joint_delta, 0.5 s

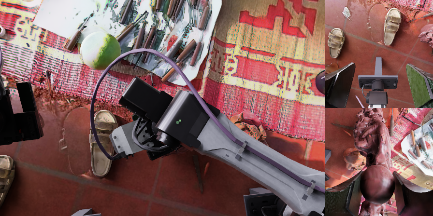R joints 51 109 100 -74 -8 -56, 239 -17 401, -2 20 -98, 96 29 4, 49. L joints -2 82 94 -79 -1 -2, 273 288 508, 39 0 -92, -1 -100 0, 86. Camera 179 11 1090, 15 -2 -99, -12 -99 0

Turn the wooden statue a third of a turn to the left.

R499509507539499504462 L500500500500500500501
